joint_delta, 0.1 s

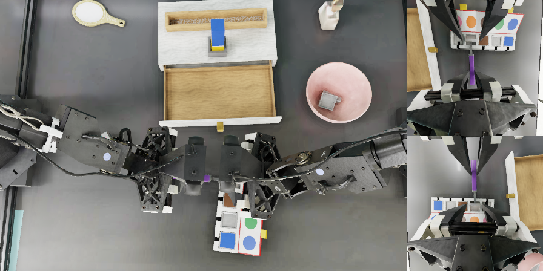R joints 13 12 34 -34 15 48, -68 -38 50, 3 54 -84, 100 -7 0, 43. L joints -11 10 35 11 22 -20, -64 64 43, -1 -41 -91, -100 2 0, 14. Camera -164 -9 804, 23 4 -97, 3 -100 -4

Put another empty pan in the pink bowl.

R500523495489494515501 L500500500500500500486
